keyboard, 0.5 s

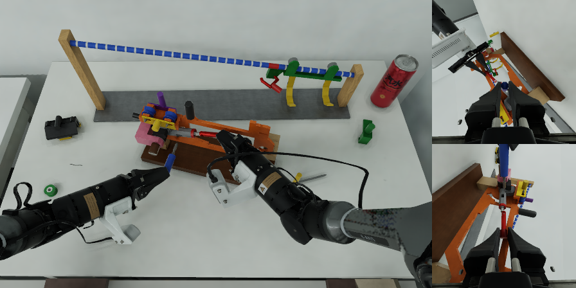R 12 551 331, -58 17 80, -25 -97 3, 13. L -117 575 261, 78 33 53, -49 85 19, 13. Camera 705, -1 87 50, 100 1 0

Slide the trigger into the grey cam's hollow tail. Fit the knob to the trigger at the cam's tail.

R> a5 f4 w2 x13 L> x13
